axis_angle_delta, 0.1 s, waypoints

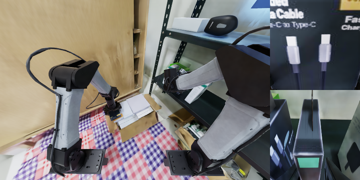R 405 -344 499, 46 -83 -32, -87 -50 4, 29. L 311 187 258, -6 1 -100, 49 -87 -3, 87. Camera -6 0 863, 69 1 -72, 1 -100 0

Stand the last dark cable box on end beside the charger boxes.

right position: -2.0 4.5 1.0; rotation: 0.41 -0.79 0.45 2.1; gripper: 3.0
left position: 1.5 -1.5 5.0; rotation: -0.51 -0.57 -0.64 6.9; gripper: 6.6
